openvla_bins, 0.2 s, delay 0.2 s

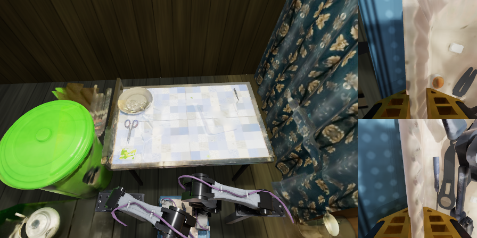R 97 541 1074, -33 67 67, -94 -26 -21, 8. L -64 559 1061, 10 37 92, 99 2 -12, 13. Camera 926, -1 -54 -84

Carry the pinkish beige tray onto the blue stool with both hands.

129 129 129 128 129 128 16 128 128 128 128 128 128 30
